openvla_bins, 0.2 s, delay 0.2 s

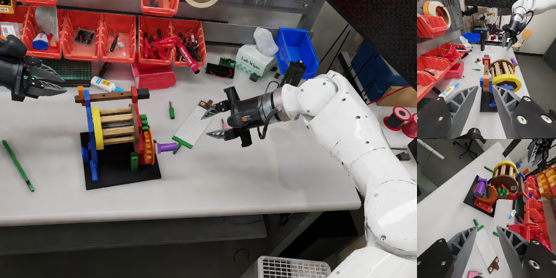R 1 -36 898, -82 21 53, -32 -94 -12, 36. L -341 -121 812, 73 20 66, 29 78 -55, 26. Camera 858, 18 -58 -79

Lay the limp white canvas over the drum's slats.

136 119 142 142 148 115 112 128 128 128 128 128 128 78
